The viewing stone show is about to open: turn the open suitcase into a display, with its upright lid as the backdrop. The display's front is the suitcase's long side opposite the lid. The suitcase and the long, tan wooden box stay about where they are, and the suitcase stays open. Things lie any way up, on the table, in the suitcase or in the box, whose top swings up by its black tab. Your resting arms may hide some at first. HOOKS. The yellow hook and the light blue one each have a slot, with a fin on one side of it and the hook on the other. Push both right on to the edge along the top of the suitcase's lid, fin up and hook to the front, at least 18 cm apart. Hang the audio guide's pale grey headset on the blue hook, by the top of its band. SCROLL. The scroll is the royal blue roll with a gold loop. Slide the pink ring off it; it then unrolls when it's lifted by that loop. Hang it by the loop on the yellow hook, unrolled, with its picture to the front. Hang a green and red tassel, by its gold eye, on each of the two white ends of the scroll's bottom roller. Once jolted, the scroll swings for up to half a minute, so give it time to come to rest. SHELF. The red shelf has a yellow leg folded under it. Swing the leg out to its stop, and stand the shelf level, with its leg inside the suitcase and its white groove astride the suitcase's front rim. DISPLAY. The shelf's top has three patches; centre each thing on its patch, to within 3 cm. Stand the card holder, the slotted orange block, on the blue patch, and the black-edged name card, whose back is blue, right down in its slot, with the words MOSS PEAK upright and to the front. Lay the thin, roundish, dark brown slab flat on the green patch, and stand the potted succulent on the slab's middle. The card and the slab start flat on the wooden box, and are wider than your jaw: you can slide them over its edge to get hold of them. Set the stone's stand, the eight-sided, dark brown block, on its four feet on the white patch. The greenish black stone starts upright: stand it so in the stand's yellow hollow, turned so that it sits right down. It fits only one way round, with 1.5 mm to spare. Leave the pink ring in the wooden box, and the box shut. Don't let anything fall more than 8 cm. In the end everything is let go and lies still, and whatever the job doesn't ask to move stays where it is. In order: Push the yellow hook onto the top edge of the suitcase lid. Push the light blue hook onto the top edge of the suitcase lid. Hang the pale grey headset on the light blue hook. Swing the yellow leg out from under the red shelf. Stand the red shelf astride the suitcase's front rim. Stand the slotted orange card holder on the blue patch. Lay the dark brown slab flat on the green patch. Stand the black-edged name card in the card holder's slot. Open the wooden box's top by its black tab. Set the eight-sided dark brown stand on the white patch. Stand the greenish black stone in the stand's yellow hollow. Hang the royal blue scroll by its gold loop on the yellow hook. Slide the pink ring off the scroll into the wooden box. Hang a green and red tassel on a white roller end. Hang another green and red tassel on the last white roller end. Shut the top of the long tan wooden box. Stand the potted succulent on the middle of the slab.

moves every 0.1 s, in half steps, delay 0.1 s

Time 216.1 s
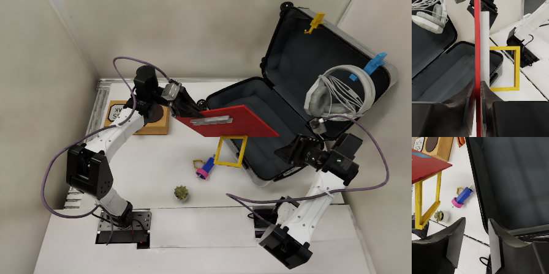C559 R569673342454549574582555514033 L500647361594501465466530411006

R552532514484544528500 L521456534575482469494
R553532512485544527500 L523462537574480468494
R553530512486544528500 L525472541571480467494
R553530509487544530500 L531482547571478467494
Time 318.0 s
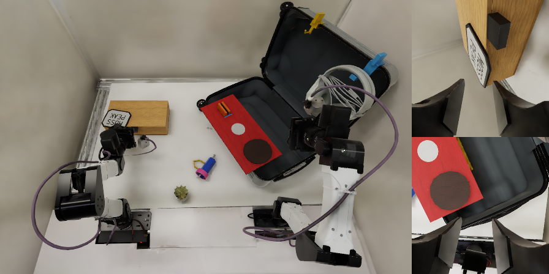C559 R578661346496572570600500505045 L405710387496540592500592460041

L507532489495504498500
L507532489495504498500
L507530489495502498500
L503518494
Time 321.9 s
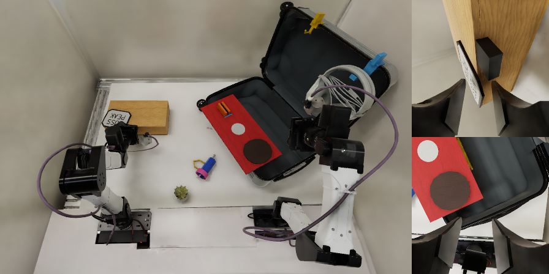C559 R578661346496572570600500505045 L406717394498543590500590457035

L504452502502500499484
L501450502502500499490
L501450502500502500489
L500446504503502501494
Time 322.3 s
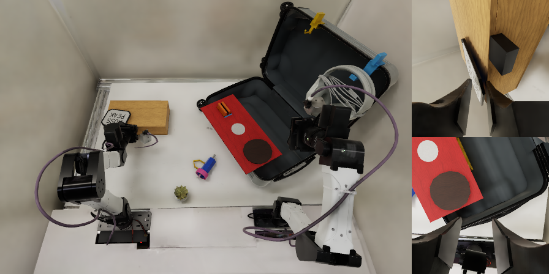C559 R578661346496572570600500505045 L406711395497543590501590457018

L503454501
L503462498
L504476495
L504484495
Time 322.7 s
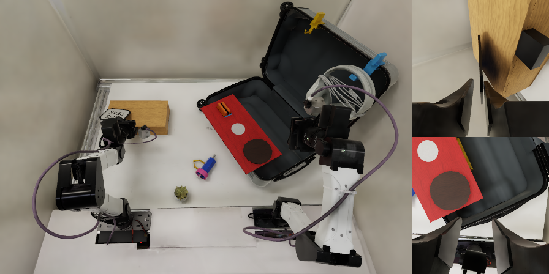C559 R578661346496572570600500505045 L405704396497542591500591458014

L503492494
L502494495
L502490496500502500485
L503488498500502500485
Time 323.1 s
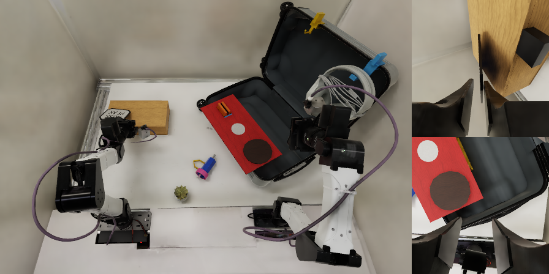C559 R578661346496572570600500505045 L405705395497543590501590457007

L503486498501502502493
L502490499
L501494502
hold
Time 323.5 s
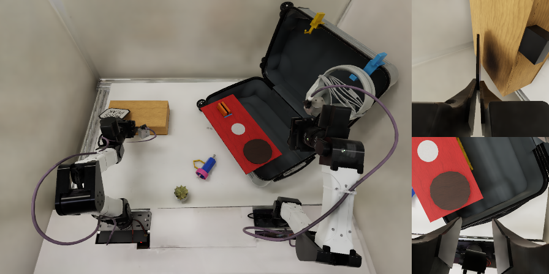C559 R578661346496572570600500505045 L406704395497543590501590457004

hold
hold
hold
hold
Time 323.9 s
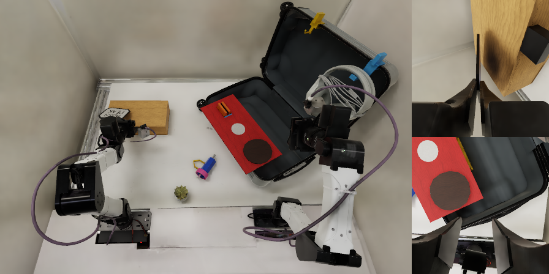C559 R578661346496572570600500505045 L405703395497543590500590457004

R489502513504490500500 L502484499
R478506526508480498500 L502466499
R462512547515468494500 L504440500501500497497
R449516564520456491500 L506422499502500495497
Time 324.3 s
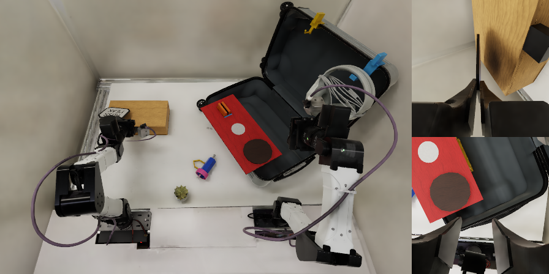C559 R577662348494571570600499510045 L405699396497542591500591458004

R439512571525450488500 L516432500501500481497
R437506575530450488500 L525456500497498470497
R433502577534450487500 L536484503493498456497
R430502576536450487500 L544496505491500448497
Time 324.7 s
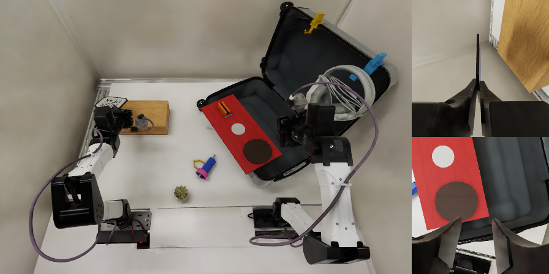C559 R568666356481565573594492532045 L408686398500538592506592462004

R429502573538452486505 L548494507492498440497
R425500570540452485505 L551488508494498437497
R423498567542454485505 L553488509493496435497
R422496565544454484500 L555492508491498436497
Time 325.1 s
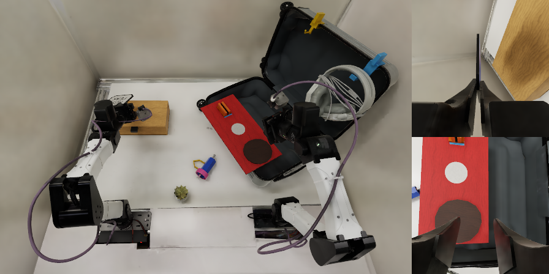C559 R558669365468557576584480550049 L415682400510537592529588462004

R421496559544456484500 L555494508489498435497
R419492555547458485500 L554496506487498436497
R417492549548460484500 L554498506482496436497
R415490546551462485500 L555502503480496436497
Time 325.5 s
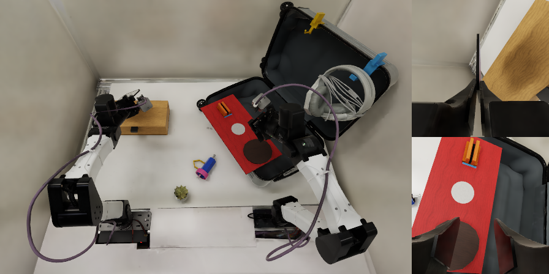C559 R546672371456547576570465562050 L422677401519534592552576461004

R417488540552464487500 L557504502478496437497
R418486537554466486500 L556506501478496437497
R419482532557468486500 L555508499474496439497
R418480526558470488500 L555508499474496439497
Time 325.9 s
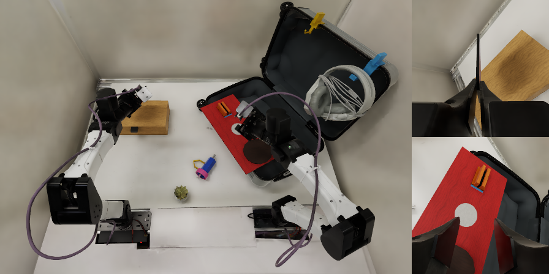C559 R534674375444536575555448566050 L430674402527534590570557458004

R420478520559472490500 L554508497473496440497
R419472516561474491500 L554508497470496439497
R419468511562476492500 L553510496468496440497
R417462508563478494500 L553510496467494441497
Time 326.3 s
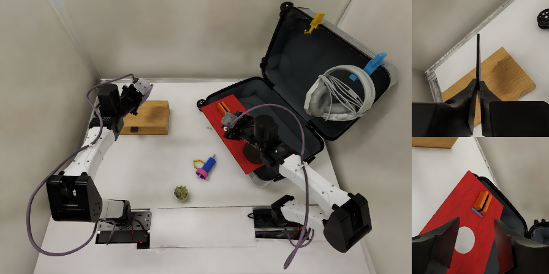C559 R522675376434523572541431560050 L437672402534534588583533455004

R415458504563478497500 L555510492465494442497
R414454503564480499500 L554510490464494445497
R442454503549488502500 L552510491462494446497
R469458502536494503500 L550510490462494446497
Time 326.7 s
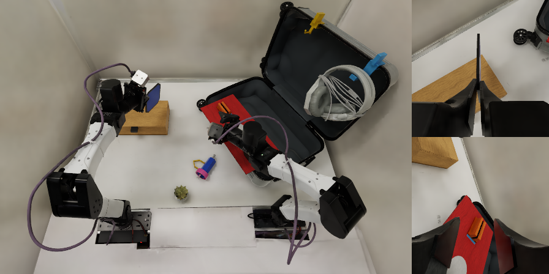C559 R508674376426510566531417547050 L444671401541535584589506454004

R494462501524500505500 L550512490461494447497
R500472500516500505500 L551512489459494447497
R499484498511500503500 L551510489457492448497
R499490498508500502500 L552508487457492448497
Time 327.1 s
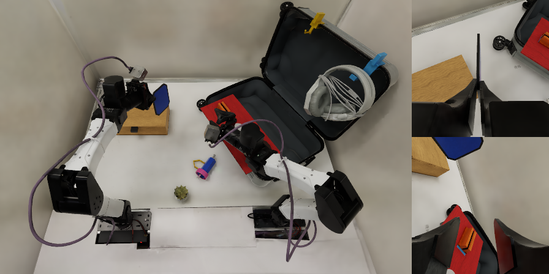C559 R507670377425503567532414540050 L451670400547538580588479458004

R501496497 L549508486455492449497
L548508487456492451497
L548508487455492452497
L548508487453490453497
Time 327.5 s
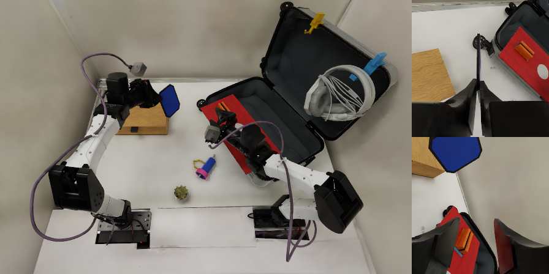C559 R508669377426501567533413537050 L458668398552540575583454467004

L548508487453490453497
L546506488451490454497
L543506487452490456497
L543504487450490457497
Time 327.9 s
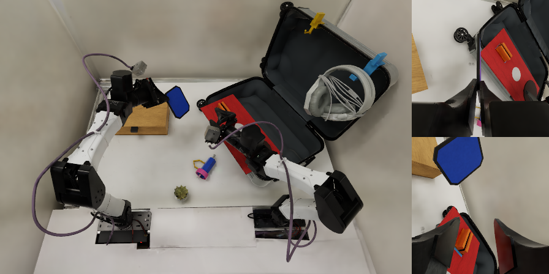C559 R507669377426500567533413537050 L464667396557542570572434481004

L545504486449490458497
L545504486449490458497
L543506487448490461497
L540508486446490462497
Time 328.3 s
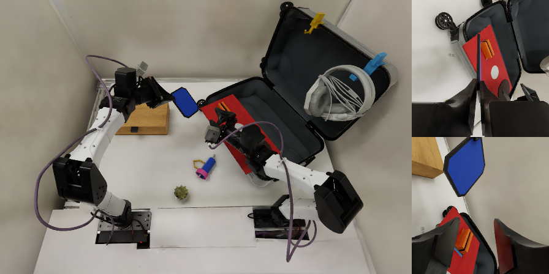C559 R507669377426500567533413537050 L470665394562544565559419498004

L529508490458492471497
L527508491460492474497
L525508491464494477497
L526506492464494477497
